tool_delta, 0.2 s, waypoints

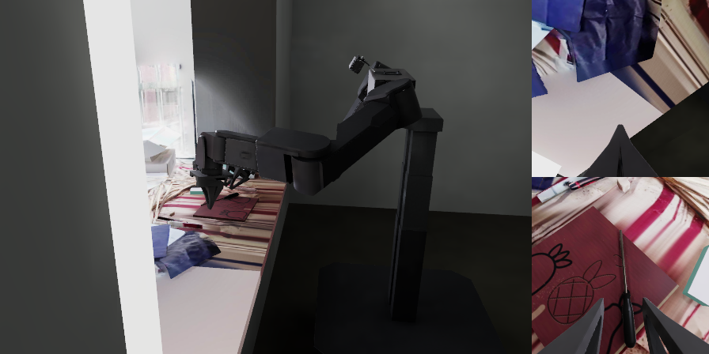R -133 621 1617, -55 74 -38, -57 0 82, 37. L -151 509 1175, -9 99 -10, 86 12 50, 0. Camera 686, 0 34 94, 100 0 0

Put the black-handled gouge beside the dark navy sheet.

R494505504502497499501 L490495503497494503500
